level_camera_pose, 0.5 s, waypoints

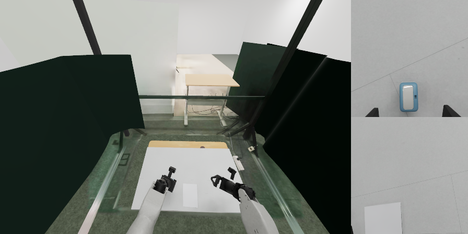R 270 801 347, -35 70 62, 83 54 -14, 89. L -36 880 381, 26 82 50, 89 0 -46, 48. Base. Camera 950, 0 62 79, 100 1 0
R568700337465570562583554486089 L491720345526582550589500454048 B500500500

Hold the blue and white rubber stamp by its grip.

L491724348525582551590500456040
